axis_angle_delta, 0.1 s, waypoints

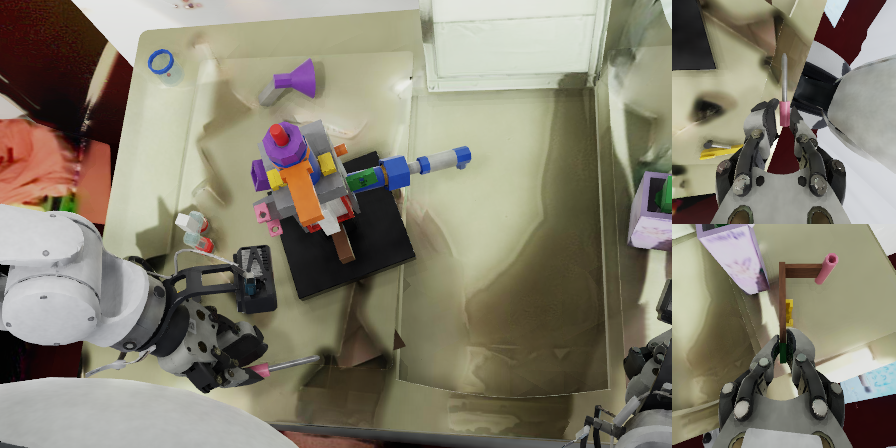R 262 -358 54, 73 -20 -65, -31 -95 -6, 8. L 195 83 84, -16 -45 -88, -87 -36 34, 13. Camera 105 -205 847, 31 25 -92, 11 -97 -23

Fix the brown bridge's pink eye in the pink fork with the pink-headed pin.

right position: -1.4 4.5 -0.2; rotation: 0.35 -0.37 0.86 9.9; gripper: 0.0
left position: 0.1 1.2 2.2; rotation: -0.06 0.73 0.68 13.2; gripper: 0.0
